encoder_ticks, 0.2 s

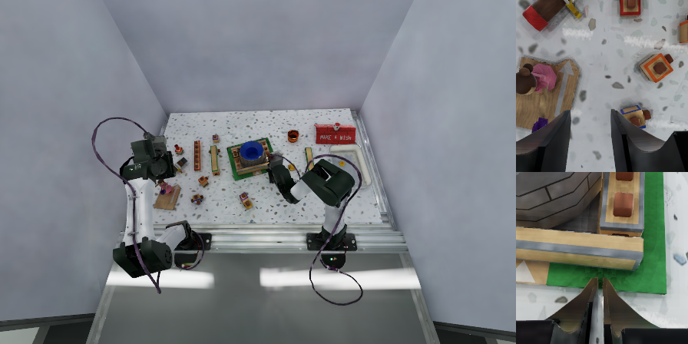R joints 43 106 31 52 21 7, 343 -58 29, 88 33 -35, 36 -93 1, 3. L joints 14 55 59 -55 3 5, 236 357 200, 64 11 -76, 15 -99 -2, 28. Camera -208 -47 932, 51 5 -86, 1 -100 -5
2540,3252,2403,2644,2285,2132,3,2204,2679,2724,1427,2079,2106,28

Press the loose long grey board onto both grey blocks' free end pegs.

2536,3266,2416,2650,2282,2128,4,2204,2679,2724,1427,2079,2106,28
